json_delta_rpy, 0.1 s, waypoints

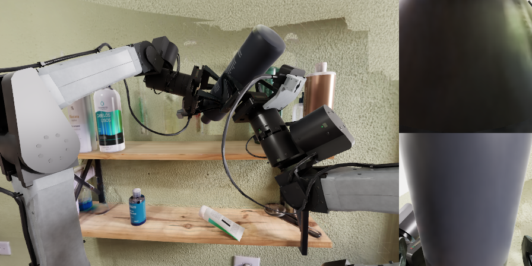R 180 -100 490, 54 28 79, 50 -87 -4, 98. L 241 -59 465, -1 -97 -26, 71 -19 68, 71. Camera -234 5 444, 99 -1 -16, -1 -100 -2

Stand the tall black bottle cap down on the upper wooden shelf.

{"right": {"position": {"x": 3.6, "y": 1.6, "z": 20.5}, "rotation": {"roll": 0.8, "pitch": -1.8, "yaw": 1.0}}, "left": {"position": {"x": -0.3, "y": 0.3, "z": 0.9}, "rotation": {"roll": 0.0, "pitch": -0.8, "yaw": 0.3}, "grip": 0.57}}
